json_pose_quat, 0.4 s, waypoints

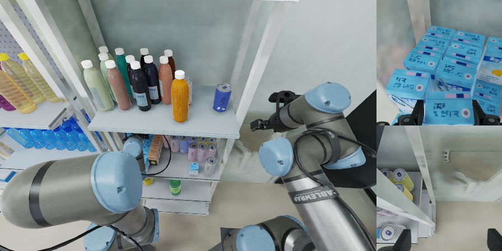R 371 -334 413, 47 1 -88, 2 -100 0, 88. L 494 296 162, 73 28 -63, 35 -93 0, 57. Camera -72 -26 892, 68 2 -73, 5 -100 2
{"right": {"position": [0.371, -0.334, 0.413], "rotation": [0.004, -0.970, -0.009, -0.243], "gripper": 0.088}, "left": {"position": [0.494, 0.296, 0.162], "rotation": [0.078, -0.887, -0.162, -0.425], "gripper": 0.057}}

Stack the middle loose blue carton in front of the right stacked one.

{"left": {"position": [0.468, 0.285, 0.179], "rotation": [0.084, -0.875, -0.156, -0.451], "gripper": 0.087}}
